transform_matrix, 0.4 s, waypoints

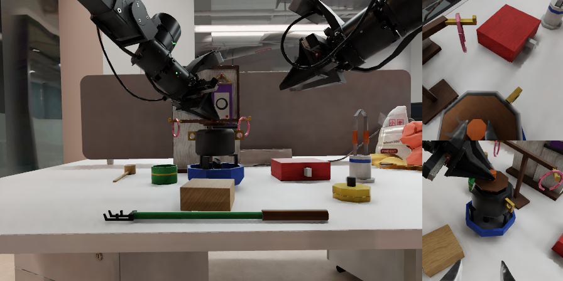R 396 -132 192, 63 65 -42, 72 -69 0, 29. L 524 0 153, 51 -63 -58, -78 -63 0, 14. Camera -32 -14 118, 100 3 -3, 3 -100 -2
right matrix: 0.290 0.723 0.628 0.396 0.305 -0.691 0.655 -0.132 0.907 0.002 -0.421 0.192; gripper: 0.029
left matrix: 0.368 -0.775 0.514 0.524 -0.454 -0.632 -0.628 0.000 0.812 -0.003 -0.584 0.153; gripper: 0.014

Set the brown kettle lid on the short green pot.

right matrix: 0.290 0.721 0.629 0.396 0.307 -0.693 0.653 -0.132 0.906 0.003 -0.422 0.193; gripper: 0.028
left matrix: 0.360 -0.778 0.515 0.506 -0.446 -0.629 -0.637 0.046 0.819 0.000 -0.574 0.197; gripper: 0.000
